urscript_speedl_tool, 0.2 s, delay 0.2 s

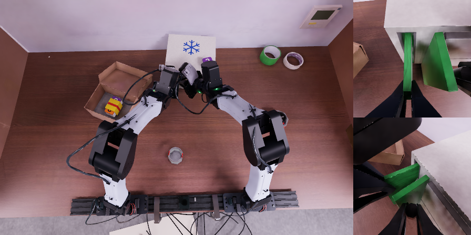R 16 770 464, -70 53 48, 57 0 82, 15. L -40 790 456, 5 74 67, 100 1 -8, 6. Camera 894, 0 93 36, 100 0 0

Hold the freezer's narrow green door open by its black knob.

speedl(in_tool([0.000, 0.000, 0.000, 0.00, 0.00, 0.00]), a=5) # right
rq_move(255) # right
speedl(in_tool([0.005, 0.000, 0.011, 0.00, 0.00, 0.00]), a=5) # left
rq_move(255) # left
